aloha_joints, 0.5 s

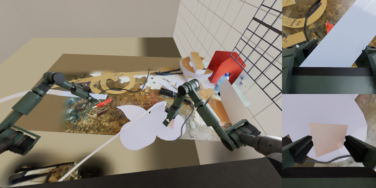R joints 123 -85 -98 -82 20 109 -12, 507 -255 43, 2 2 -100, 62 -79 0, 70. L joints 46 80 -72 -64 -47 74 35, 721 276 106, 24 -44 -87, -88 -48 0, 56. Torso joints 668. Base. Head -6 49. Camera 107 -7 821, 66 -7 -75, -10 -99 1
[0.811, 1.388, -1.259, -1.118, -0.817, 1.299, 0.610, 0.74, 2.152, -1.489, -1.703, -1.434, 0.348, 1.899, -0.215, 0.93, 0.668, 0.000, 0.000, 0.000, -0.098, 0.850]

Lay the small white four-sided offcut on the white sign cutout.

[0.811, 1.388, -1.259, -1.118, -0.817, 1.299, 0.610, 0.76, 2.125, -1.497, -1.716, -1.357, 0.335, 1.799, -0.230, 0.86, 0.668, 0.000, 0.000, -0.001, -0.098, 0.849]
